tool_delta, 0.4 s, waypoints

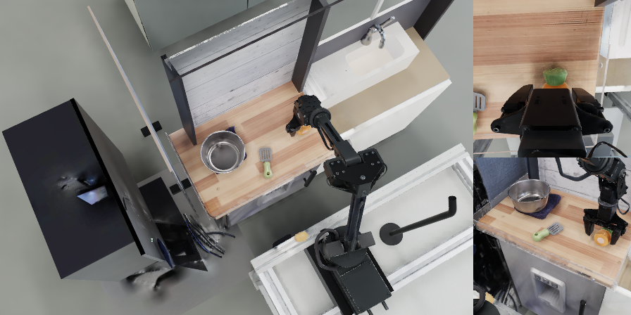R 171 1124 415, 1 100 0, 90 -1 43, 50. Camera 1152, 0 96 28, 100 0 0

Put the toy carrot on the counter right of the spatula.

R497500420500500500501
